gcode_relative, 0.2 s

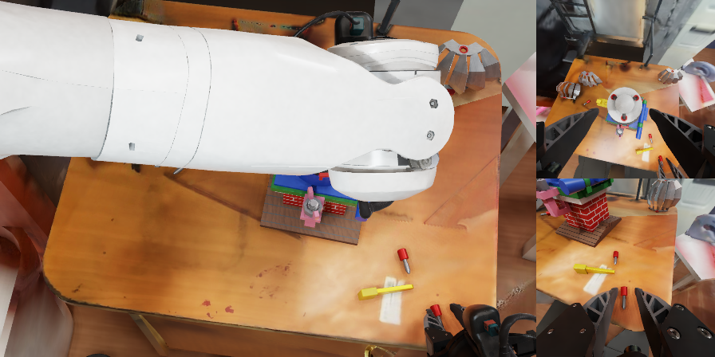R 286 -198 21, 68 15 -72, 21 -98 -1, 29. L 450 -57 252, 50 1 -87, 0 -100 -1, 81. Camera 95 19 924, 39 -1 -92, -2 -100 0

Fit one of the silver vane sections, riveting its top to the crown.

T1 G91 G1 X2.2 Y0.3 Z-3.2 A0.0 B0.0 C0.0 S28.6
T2 G91 G1 X0.0 Y0.0 Z0.0 A0.0 B0.0 C0.0 S81.3
